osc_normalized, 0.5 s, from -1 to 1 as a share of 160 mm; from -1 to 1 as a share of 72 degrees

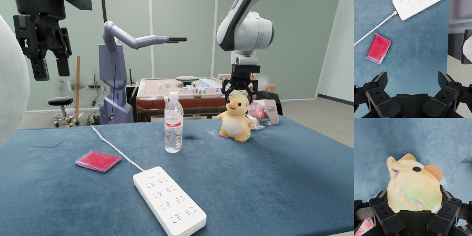R 633 -304 155, 0 0 -100, 20 98 0, 79. L 326 252 312, -3 1 -100, -100 2 3, 85. Camera -99 56 358, 93 -13 -33, -14 -99 0

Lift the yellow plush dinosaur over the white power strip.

[-0.306, 0.297, 0.315, 0.000, -0.001, 0.133, 0.07, 0.001, -0.006, -0.011, -0.009, 0.000, 0.000, -1.00]
